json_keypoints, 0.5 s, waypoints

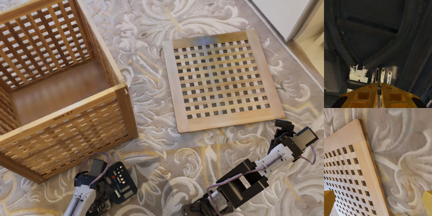R 197 -560 132, 54 -23 -81, -73 34 -59, 94. L 134 172 34, -7 2 -100, 50 -86 -5, 2. Camera -83 -23 1293, 40 -9 -91, -23 -97 0
{"right": {"points": [132.0, -531.9, 228.5, 238.8, -579.0, 165.2, 155.2, -540.6, 98.0]}, "left": {"points": [141.7, 169.7, 153.5, 139.3, 162.8, 33.2, 128.2, 182.0, 34.4]}}

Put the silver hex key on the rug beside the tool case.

{"right": {"points": [132.0, -532.1, 228.4, 238.7, -579.2, 165.0, 155.1, -540.8, 97.9]}, "left": {"points": [149.7, 154.9, 198.9, 154.1, 146.1, 78.9, 144.3, 163.5, 78.9]}}
